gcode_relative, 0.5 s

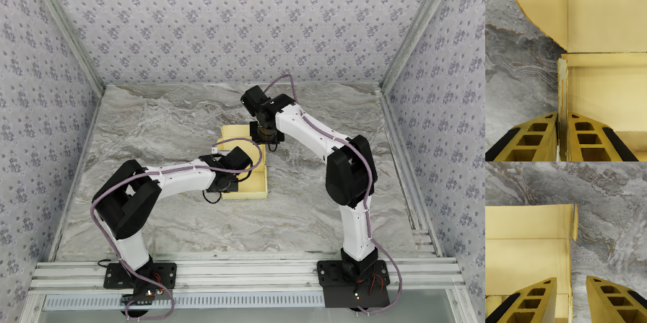R 396 -65 117, 33 -1 -94, 2 -100 1, 27. L 283 76 35, 42 2 -91, 1 -100 -2, 6. Camera -186 15 942, 52 -1 -86, -1 -100 0

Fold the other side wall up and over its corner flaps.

T1 G91 G1 X0.0 Y0.2 Z-1.7 A0.1 B0.0 C-0.5 S27.5
T2 G91 G1 X0.0 Y0.0 Z0.0 A0.0 B0.0 C0.0 S0.0
